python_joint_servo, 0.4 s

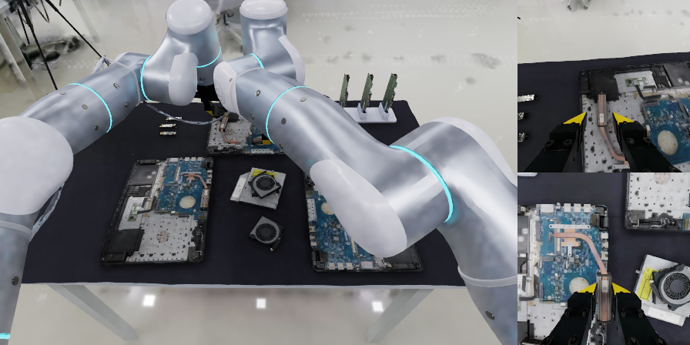R joints 44 -92 -48 42 12 12 117, 795 -15 69, 0 0 -100, -100 3 0, 19. L joints -4 -75 9 34 40 32 -7, 915 128 82, 34 -4 -94, -17 -99 -2, 36. Camera 110 11 679, 67 0 -74, -4 -100 -3
right.servo_j([0.770, -1.599, -0.833, 0.727, 0.206, 0.206, 2.034])
right.gripper.move(0.019)
left.servo_j([-0.073, -1.308, 0.152, 0.590, 0.697, 0.563, -0.117])
left.gripper.move(0.036)

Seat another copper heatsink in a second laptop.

right.servo_j([0.761, -1.610, -0.833, 0.720, 0.208, 0.214, 2.038])
right.gripper.move(0.000)
left.servo_j([-0.068, -1.316, 0.151, 0.584, 0.696, 0.565, -0.114])
left.gripper.move(0.037)
